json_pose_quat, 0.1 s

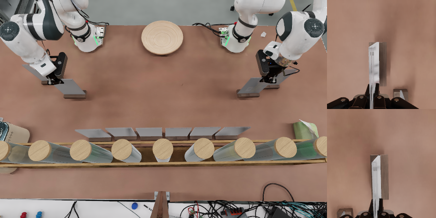R 412 -525 222, 2 -3 -100, 100 2 1, 7. L 397 537 224, 1 0 -100, -100 -3 -1, 7. Camera 874 19 1046, -35 0 -94, -1 100 0
{"right": {"position": [0.412, -0.525, 0.222], "rotation": [0.015, 0.701, 0.713, -0.004], "gripper": 0.007}, "left": {"position": [0.397, 0.537, 0.224], "rotation": [0.003, -0.719, 0.695, -0.002], "gripper": 0.007}}

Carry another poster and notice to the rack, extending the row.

{"right": {"position": [0.462, -0.522, 0.215], "rotation": [0.000, 0.701, 0.713, -0.002], "gripper": 0.000}, "left": {"position": [0.447, 0.539, 0.216], "rotation": [0.000, -0.717, 0.697, 0.001], "gripper": 0.000}}
